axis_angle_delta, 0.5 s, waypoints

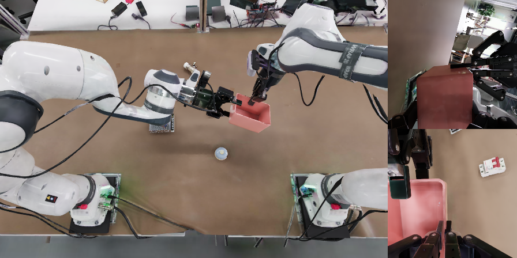R 328 -181 267, -31 28 -91, 91 -18 -37, 4. L 291 -112 276, -26 -94 -23, 25 -29 92, 71. Camera -12 36 938, 32 2 -95, 0 -100 -2

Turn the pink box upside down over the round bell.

right position: -0.4 1.6 -4.4; rotation: 0.29 0.93 0.21 48.9; gripper: 0.0
left position: 0.4 0.3 -0.1; rotation: 0.25 0.94 0.23 46.7; gripper: 3.1
